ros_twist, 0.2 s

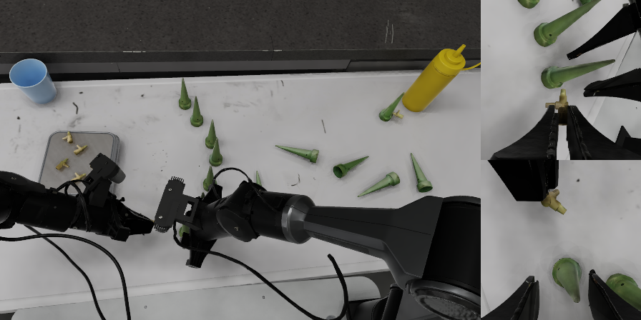R 185 28 58, 14 39 -91, 95 -30 2, 39. L 191 107 83, -4 -75 -66, -61 -51 61, 7. Camera 2 5 718, 44 -11 -89, -8 -99 9

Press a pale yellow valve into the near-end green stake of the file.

right_twist: {linear: {x: 0.002, y: -0.002, z: -0.006}, angular: {x: -0.01, y: 0.00, z: 0.52}}
right_gripper: {position: 0.033}
left_twist: {linear: {x: 0.000, y: 0.000, z: 0.000}, angular: {x: 0.00, y: 0.00, z: 0.00}}
left_gripper: {position: 0.000}
